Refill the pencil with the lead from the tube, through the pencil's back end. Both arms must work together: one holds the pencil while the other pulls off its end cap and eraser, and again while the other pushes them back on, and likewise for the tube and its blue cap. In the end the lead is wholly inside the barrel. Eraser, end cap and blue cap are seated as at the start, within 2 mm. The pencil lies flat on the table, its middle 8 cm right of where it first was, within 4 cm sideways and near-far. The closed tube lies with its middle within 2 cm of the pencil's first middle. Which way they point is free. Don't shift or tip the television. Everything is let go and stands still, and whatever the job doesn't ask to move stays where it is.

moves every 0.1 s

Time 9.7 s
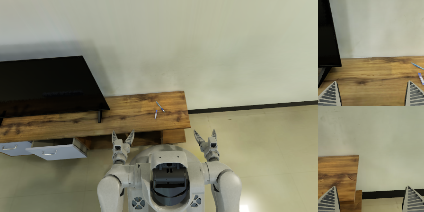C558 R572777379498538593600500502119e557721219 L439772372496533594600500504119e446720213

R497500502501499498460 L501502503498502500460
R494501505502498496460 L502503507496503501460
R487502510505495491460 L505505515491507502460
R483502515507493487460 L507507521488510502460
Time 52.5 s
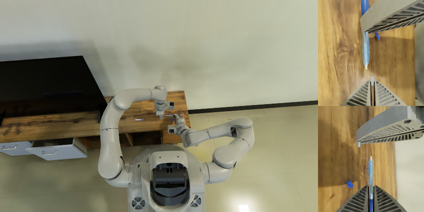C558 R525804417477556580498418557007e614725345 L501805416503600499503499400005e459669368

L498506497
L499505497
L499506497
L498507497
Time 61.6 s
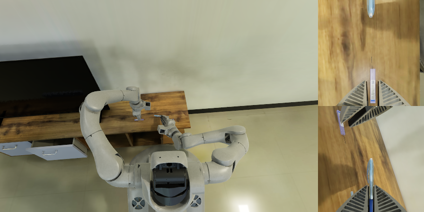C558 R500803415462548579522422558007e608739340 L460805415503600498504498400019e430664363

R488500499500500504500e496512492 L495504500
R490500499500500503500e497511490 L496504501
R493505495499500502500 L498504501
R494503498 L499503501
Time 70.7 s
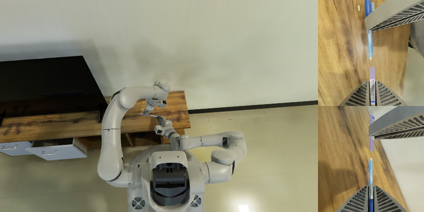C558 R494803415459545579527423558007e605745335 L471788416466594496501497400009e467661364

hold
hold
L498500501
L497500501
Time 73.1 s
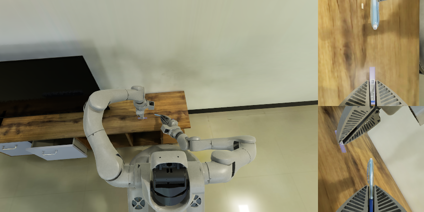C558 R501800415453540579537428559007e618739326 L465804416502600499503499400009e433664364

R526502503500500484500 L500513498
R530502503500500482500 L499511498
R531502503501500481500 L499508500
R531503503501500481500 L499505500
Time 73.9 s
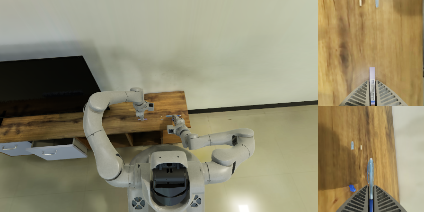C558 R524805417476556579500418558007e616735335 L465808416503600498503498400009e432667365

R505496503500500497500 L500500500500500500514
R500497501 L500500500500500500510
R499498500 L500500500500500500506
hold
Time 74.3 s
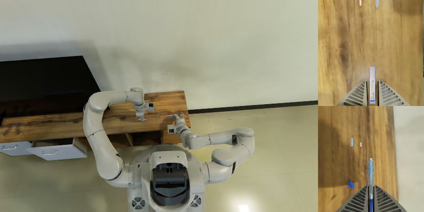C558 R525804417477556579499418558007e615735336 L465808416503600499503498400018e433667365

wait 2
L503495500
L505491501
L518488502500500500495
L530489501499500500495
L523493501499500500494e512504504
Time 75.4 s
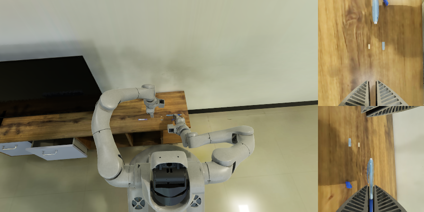C558 R525803418477556580499418557007e615733337 L486803420504600499503499400011e445669368

R500502499 L530502499
R500502499 L525502499
L520501499
Re499493508 L512501497
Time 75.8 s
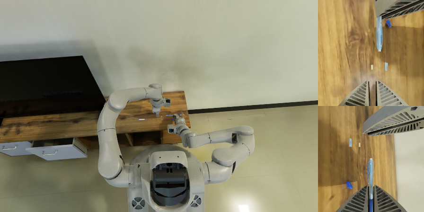C558 R525804417477557579499419558007e615733338 L495804421504600499502499400011e453672369

Re499492508 L509503497
R499495505 L509505498
L508505497e505510502
L506504497e503509501
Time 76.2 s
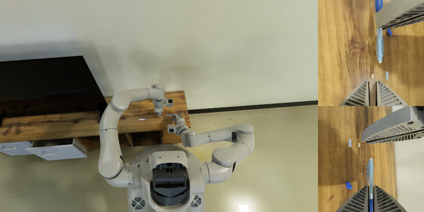C558 R525804418477556580499418557007e615731339 L499805422504600499502499400011e456674369

L503505497
R500501498 L503504498
L502504498
Re500494505 L501504498
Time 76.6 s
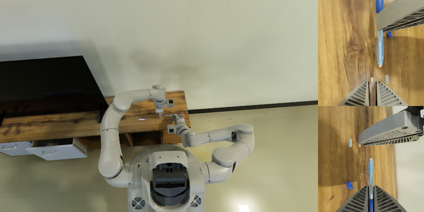C558 R525804417477557579499418558007e615731340 L500807421504600499503499400011e457676369

Re500494505 L500504498
R499496504 L500503499
hold
hold
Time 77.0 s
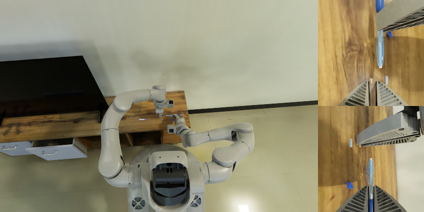C558 R525804417477556579499418558007e615730341 L500808421504600498503498400011e457677369

hold
hold
hold
hold
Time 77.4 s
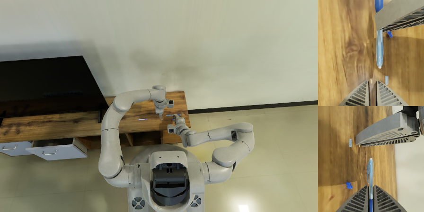C558 R525804418477556580499418557007e615730341 L500808421504600498503498400011e457677369

hold
L499501501500497501500
L499502502500495501500
L500503500500496500500
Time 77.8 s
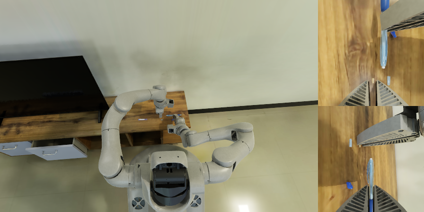C558 R525804418477556579499418558007e615730341 L500808422503600499507499400011e458677370

L500503499
L500502499
hold
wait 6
L500501499500500500495
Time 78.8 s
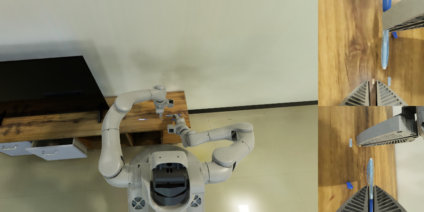C558 R525804418477556579499418558007e615730341 L500809422503600499508499400009e458678370

L500501499500500500495
hold
hold
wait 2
L500500499500500500496
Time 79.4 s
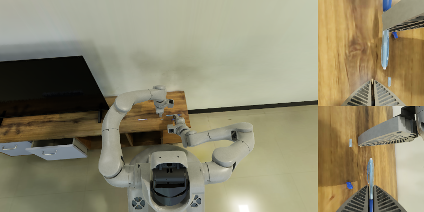C558 R525804418477556579499418558007e615730341 L500809422503600499508499400002e458678370

hold
hold
L500500499500500500507
hold
L502492498
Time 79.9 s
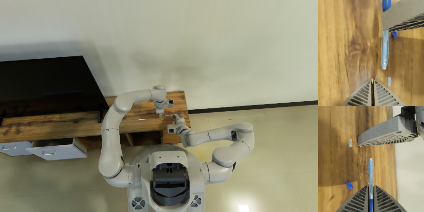C558 R525804418477556579499418558007e615730341 L500809422503600499507499400002e458677370

L504484496499501500500
L510477494500502500500
L515474491500503500500
L512482494
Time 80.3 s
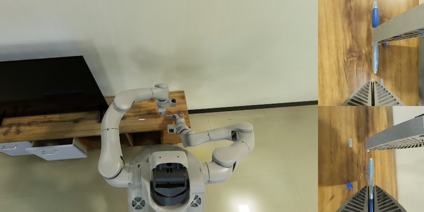C558 R525804418477556579499418558007e615730341 L504801420503600499504499400002e459673369

L507491497
L504496497
L503497498
L501498499
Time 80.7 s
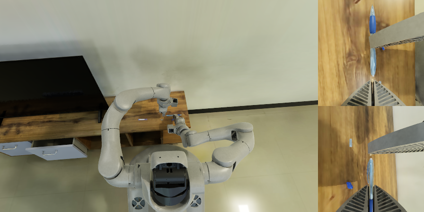C558 R525804418477556579499418558007e615730341 L506800419503600499504499400002e460671368

hold
hold
hold
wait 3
L502500499
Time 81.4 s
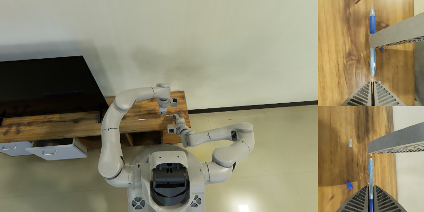C558 R525804417477556579499418558007e615730341 L506799419503600499504499400002e460671368

L503500499
L503501499
L502501499
hold
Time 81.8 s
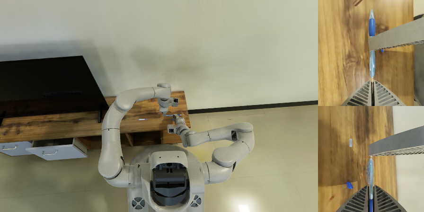C558 R525804417477556579499418558007e615730341 L507799419503600499504499400002e461671368

L501501500
L502501500
L502501500
hold
hold
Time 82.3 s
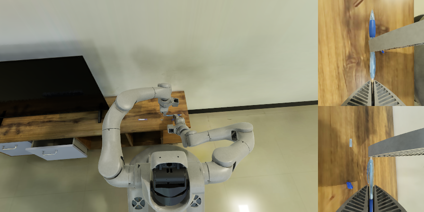C558 R525804417477556579499418558007e615730341 L508799419503600499504499400002e461672368

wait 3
L501500500
L502500500
L502500500
L502500500
hold
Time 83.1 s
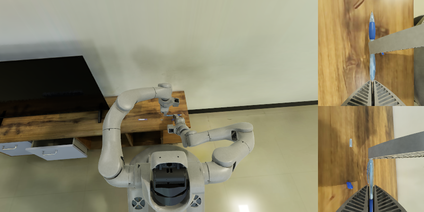C558 R525804417477556579499418558007e615730341 L509799419503600499504499400002e462672368

hold
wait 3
L500500500500501500514
L500500500500501500513
L501500500500501500508
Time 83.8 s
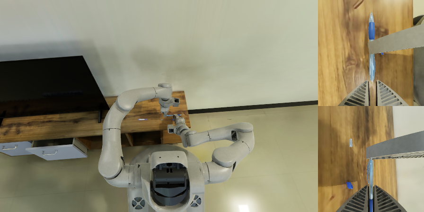C558 R525804417477556579499418558007e615730341 L509799419503600498504498400012e462672368

hold
hold
hold
L490502498
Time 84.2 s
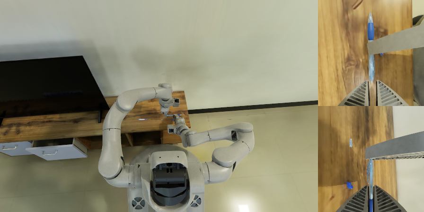C558 R525804417477556579499418558007e615730341 L508799418503600498503498400013e462672368

L481505496
L486504497
L492506496
L493509495
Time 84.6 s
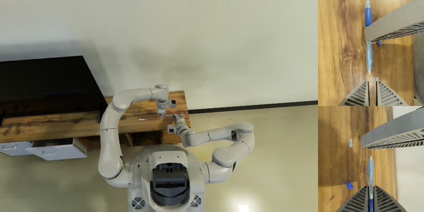C558 R525804417477556579499418558007e615730341 L503801417503600499503499400013e457672369

L492511493
L493510493
L494508494
L495507495
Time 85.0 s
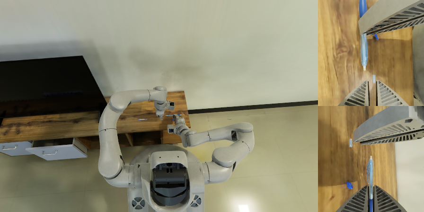C558 R525804417477556579499418558007e615730341 L501805415503600499503499400013e454673369

L497505497
L498505498
L499506498
L500506499
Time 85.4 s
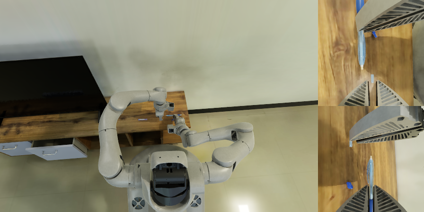C558 R525804417477556579499418558007e615730341 L500806415503600498503498400013e453674369

L500506500
L500505500
L500503500
hold
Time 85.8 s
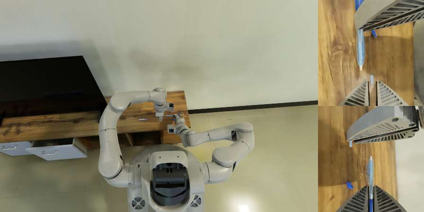C558 R525804417477556579499418558007e615730341 L500808414503600498503498400013e453675369

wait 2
L501502501
L501503501
L500503500
L500502500
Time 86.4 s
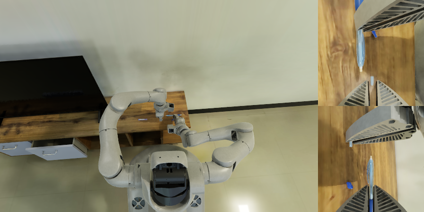C558 R525804417477556579499418558007e615730341 L500809414503600498503498400013e454675369

hold
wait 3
L500500501500500500495
L500500501500500500495
hold
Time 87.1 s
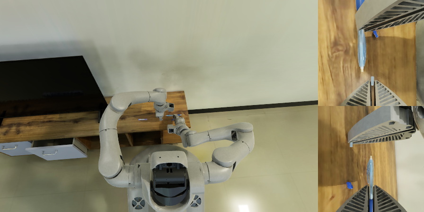C558 R525804417477556579499418558007e615730341 L500809415503600498503498400006e454676370

hold
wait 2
L500500499500500500495
L500500499500500500495
hold
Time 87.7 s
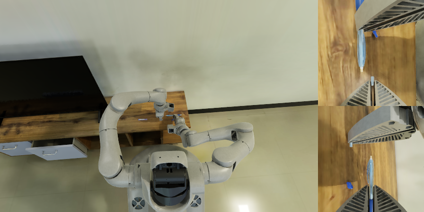C558 R525804417477556579499418558007e615730341 L500809415503600498503498400004e454675369

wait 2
L501492502500500500507
L502484503
L506477508
L509474512
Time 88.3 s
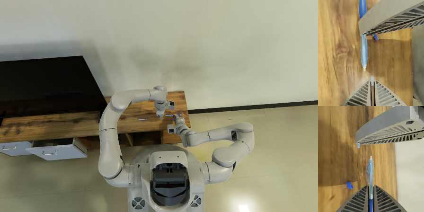C558 R525804417477556579499418558007e615730341 L501803416503600498503497400004e455673369

L508481512
L507491507
L505496503
L504497502
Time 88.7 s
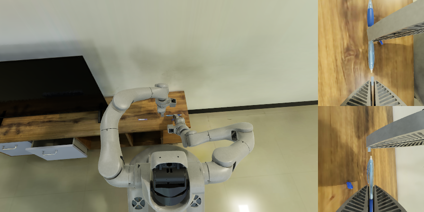C558 R525804417477556579499418558007e615730341 L503800418503600498503498400004e458671368

L502498502
L501498501
L501498501
L501498501
hold
